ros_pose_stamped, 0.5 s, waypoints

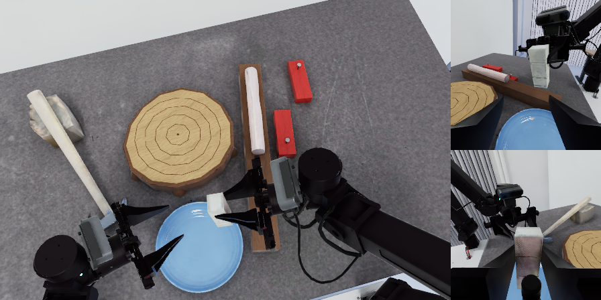R 259 -32 197, 16 97 -16, 97 -19 -17, 31. L 265 66 164, 22 -97 -10, -97 -23 6, 62. Camera 135 -6 752, 38 -11 -92, -29 -96 -1
right_pose: {position: {x: 0.2589, y: -0.0316, z: 0.1971}, orientation: {x: -0.622, y: -0.441, z: -0.457, w: 0.458}}
right_gripper: {position: 0.0311}
left_pose: {position: {x: 0.2646, y: 0.0659, z: 0.1642}, orientation: {x: 0.595, y: -0.443, z: 0.511, w: 0.434}}
left_gripper: {position: 0.0617}

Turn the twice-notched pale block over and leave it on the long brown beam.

right_pose: {position: {x: 0.2717, y: -0.0665, z: 0.1620}, orientation: {x: -0.836, y: -0.276, z: -0.334, w: 0.336}}
right_gripper: {position: 0.0154}
left_pose: {position: {x: 0.2947, y: 0.1320, z: 0.1521}, orientation: {x: 0.775, y: -0.302, z: 0.486, w: 0.267}}
